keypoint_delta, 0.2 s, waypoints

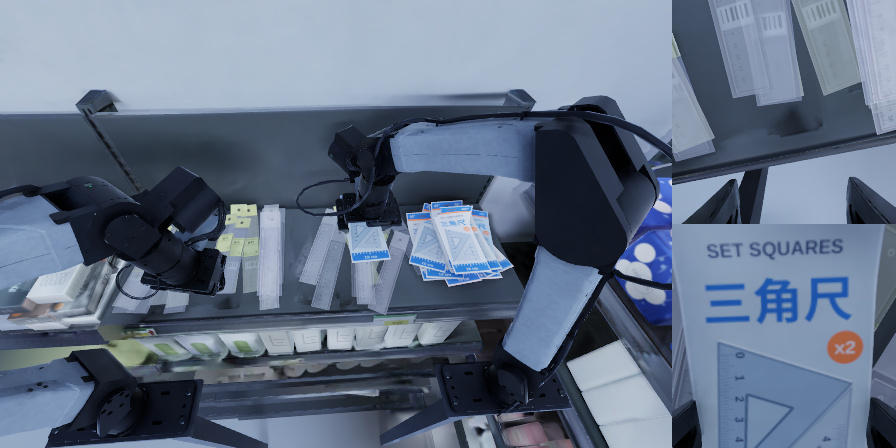R 77 493 408, -1 98 20, 100 -1 10, 81. L -219 462 250, 2 97 24, 99 0 -11, 55. Camera 573, 2 77 64, 100 -3 0

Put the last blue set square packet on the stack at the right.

R507500501507500501493501500 L500500500504500499495500500
